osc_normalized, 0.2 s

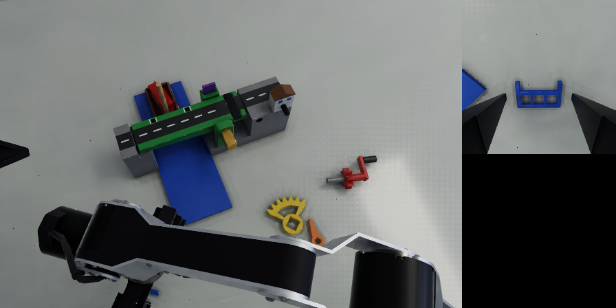R 207 101 37, 1 2 -100, -84 54 0, 86. L 351 224 231, 32 -61 -73, 24 79 -56, 25. Camera 109 2 636, 41 -9 -91, -22 -98 0

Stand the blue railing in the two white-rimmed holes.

[0.000, 0.003, -0.036, 0.000, 0.000, 0.000, -0.99, 0.000, 0.000, 0.000, 0.000, 0.000, 0.000, 0.44]
